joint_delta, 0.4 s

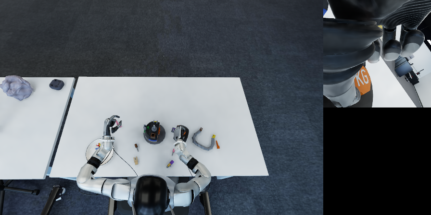R joints -29 -45 57 -6 -91 22 39, 372 -155 93, 32 -30 -90, 85 52 12, 35, tips -39 70 131, -38 118 130, -32 75 77, -47 78 73, -57 81 60. L joints -11 80 -33 -7 -39 -19 36, 352 222 278, 59 -81 2, 68 51 53, 18, tips 14 81 130, 12 112 129, 14 81 76, 29 84 75, 42 84 66. Camera -6 -28 1121, 48 2 -88, 8 -100 2

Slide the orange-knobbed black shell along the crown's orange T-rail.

R730358298296802561202465t500500500 L500500500500500500500504t500500500i500499500l500500500
